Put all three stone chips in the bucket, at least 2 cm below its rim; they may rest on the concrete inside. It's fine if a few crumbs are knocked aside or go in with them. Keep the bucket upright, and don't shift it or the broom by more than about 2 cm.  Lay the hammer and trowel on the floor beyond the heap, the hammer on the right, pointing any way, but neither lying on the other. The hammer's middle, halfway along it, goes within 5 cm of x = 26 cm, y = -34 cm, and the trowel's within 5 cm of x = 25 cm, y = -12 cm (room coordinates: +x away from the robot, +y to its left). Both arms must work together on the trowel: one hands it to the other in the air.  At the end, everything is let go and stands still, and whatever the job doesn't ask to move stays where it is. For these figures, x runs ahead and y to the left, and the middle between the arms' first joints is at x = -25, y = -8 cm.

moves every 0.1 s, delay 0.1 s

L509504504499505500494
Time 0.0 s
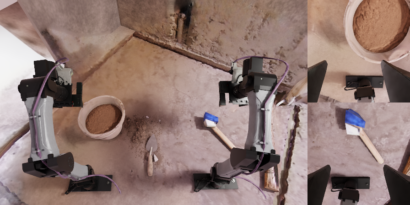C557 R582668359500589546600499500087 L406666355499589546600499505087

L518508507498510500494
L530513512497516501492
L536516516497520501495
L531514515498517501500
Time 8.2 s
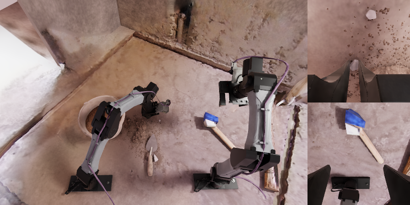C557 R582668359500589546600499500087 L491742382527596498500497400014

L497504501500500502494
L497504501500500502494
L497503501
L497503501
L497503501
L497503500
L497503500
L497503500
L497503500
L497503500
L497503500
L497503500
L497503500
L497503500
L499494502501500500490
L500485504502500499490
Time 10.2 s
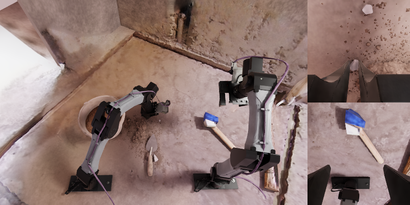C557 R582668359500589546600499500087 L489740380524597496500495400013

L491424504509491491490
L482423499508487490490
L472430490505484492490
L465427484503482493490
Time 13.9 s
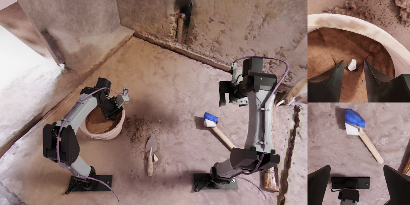C557 R582668359500589546600499500087 L444713366532594514549496413032

L499496503
L499497503
L499497503
L499498503
L499498503
L498498503
L499498503
L499498503
L499498503
L499498503
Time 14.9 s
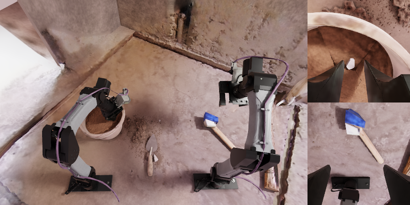C557 R582668359500589546600499500087 L443713366532594514549496413032

L499498502
L500498502
L500498502
L500499502
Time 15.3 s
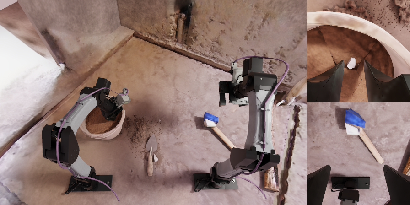C557 R582668359500589546600499500087 L443713367532594515550497413032

L500499501
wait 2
L500490501502500499500
L500479502504500499500
L503462501504496499500
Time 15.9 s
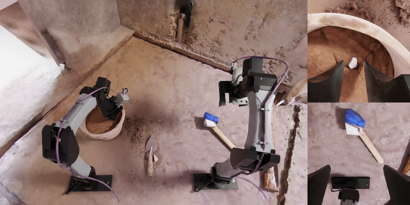C557 R582668359500589546600499500087 L443710367532593517550499413032

L507451501504493498500
L521453502502485497500
L534460500499478497500
L542477498496475497500
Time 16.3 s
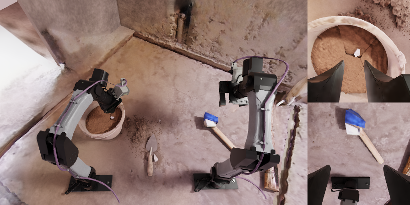C557 R582668359500589546600499500087 L448692369532591526557504418032

L542493501493472497500
L533508502491475499500
L532519504490476500500
L533524505491477501500
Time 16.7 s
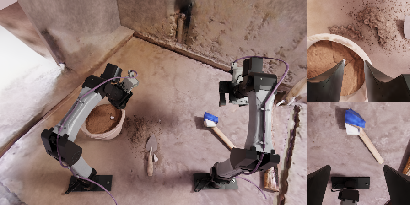C557 R582668359500589546600499500087 L461688370530591531572500431032

L538526507492477502500
L527522506494482502500
L525526506495482502500
L526530507495482502500
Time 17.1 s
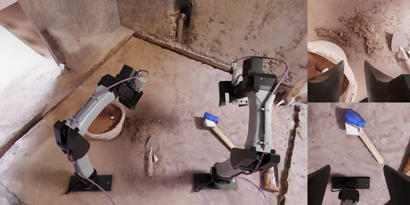C557 R582668359500589546600499500087 L471693371524592530582497443032

L533537508494481503500
L525535505494484503500
L524535505495483503500
L525534506496482502500
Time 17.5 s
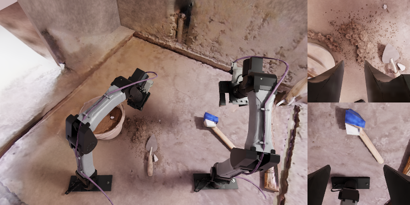C557 R582668359500589546600499500087 L479700372519594529589496455032

L531539507495481503500
L524536504495484503500
L525536505495483503500
L528533507496481503500
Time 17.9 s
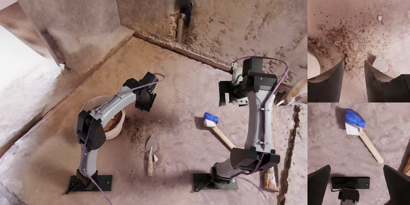C557 R582668359500589546600499500087 L487709374514595528595495468032

L532535507496480503500
L531539503495479504500
L527538502495480503500
L524533503497481503500
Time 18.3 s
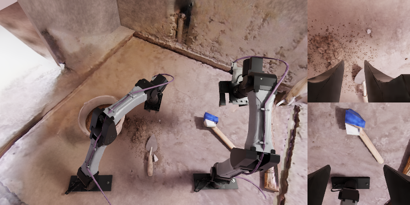C557 R582668359500589546600499500087 L498716377510596527599495484032

L519529503497483503500
L512524501498488503500
L507525500498491503500
L504526499498493504500
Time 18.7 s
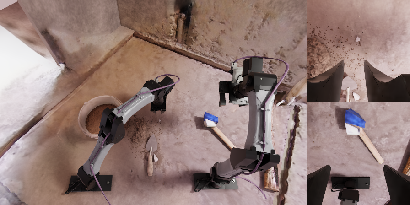C557 R582668359500589546600499500087 L503719378507596527600494496032

L504528499498494504500
L504529498498495504500
L504529497498495504500
L503529497498495504500
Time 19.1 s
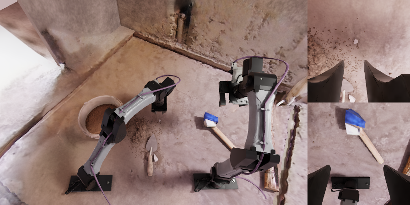C557 R582668359500589546600499500087 L505721378507596527600493499032

L502531497498496505500
L501532496497496506500
L499531495497497506500
L498528495497497506500
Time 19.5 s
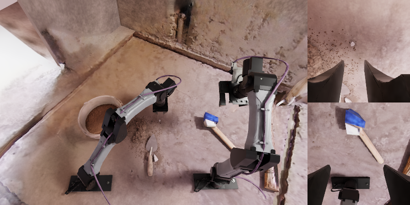C557 R582668359500589546600499500087 L506723378506596528600493502032

L498524496497498505500
L497524496497498505500
L498524495497498505500
L498524495497498505500
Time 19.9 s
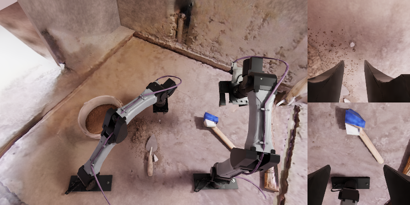C557 R582668359500589546600499500087 L506724379506596528600493502032

L498521496497499505500
L498515497498499504500
L498507498
L498500499
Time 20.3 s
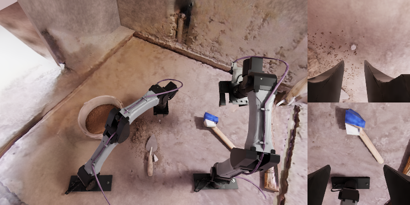C557 R582668359500589546600499500087 L506730378502597525600497504032

L498498499
L499497500
L500497500
L500496500
L500496500
L500497500
L500497500
L500497500
L500497500
L500506500
L501514501
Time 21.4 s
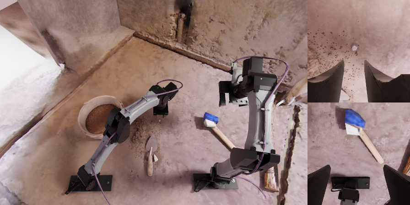C557 R582668359500589546600499500087 L505731377501597525600498504032

L500520500
L501517501
L501513501
L501508501
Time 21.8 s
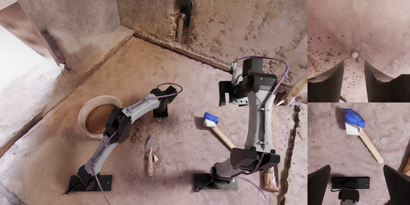C557 R582668359500589546600499500087 L505738377500597524600499504032

L501507501
L501506501
L502505502
L501504501
